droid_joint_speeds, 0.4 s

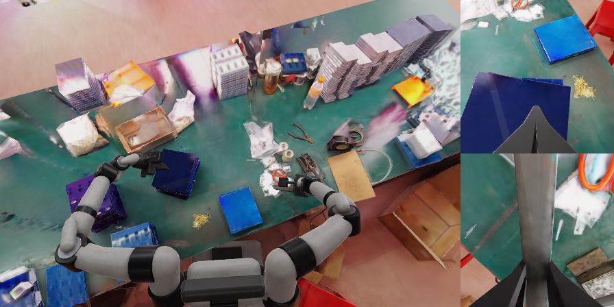R joints -59 53 -95 -73 19 16 -34, 365 -366 72, 0 0 -100, 97 -23 1, 18. L joints -47 71 -51 -93 35 -12 -74, 427 226 308, -6 -74 -67, -100 8 0, 0. Camera 48 -16 1354, 38 -2 -92, -5 -100 0

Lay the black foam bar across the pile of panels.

[-0.12, 0.04, -0.09, -0.17, -0.01, 0.07, 0.01, 0.88, 0.00, 0.00, 0.00, 0.00, 0.00, 0.00, 0.00, 1.00]
